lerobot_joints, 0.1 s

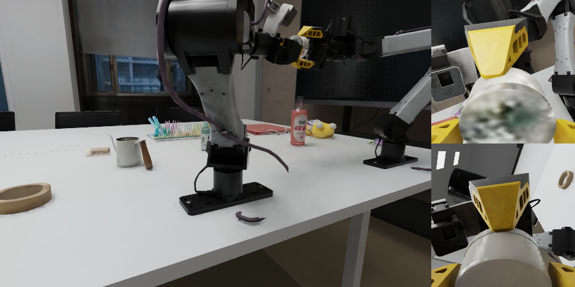R joints 52 55 47 8 -36 71, 124 12 353, 3 100 -1, 32 -1 -95, 58. L joints -40 44 41 3 50 24, 118 46 348, 0 -100 1, -91 -1 -42, 59. Camera -404 538 219, 88 -43 -21, -44 -90 0
{"right_j1.pos": 52.0, "right_j2.pos": 55.3, "right_j3.pos": 46.8, "right_j4.pos": 7.8, "right_j5.pos": -35.8, "right_j6.pos": 70.7, "right_grip.pos": 62, "left_j1.pos": -40.1, "left_j2.pos": 44.2, "left_j3.pos": 41.4, "left_j4.pos": 3.5, "left_j5.pos": 50.1, "left_j6.pos": 24.1, "left_grip.pos": 63}

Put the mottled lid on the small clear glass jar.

{"right_j1.pos": 50.4, "right_j2.pos": 53.7, "right_j3.pos": 45.9, "right_j4.pos": 6.8, "right_j5.pos": -38.8, "right_j6.pos": 71.2, "right_grip.pos": 51, "left_j1.pos": -40.1, "left_j2.pos": 44.3, "left_j3.pos": 41.7, "left_j4.pos": 2.7, "left_j5.pos": 50.2, "left_j6.pos": 27.1, "left_grip.pos": 51}
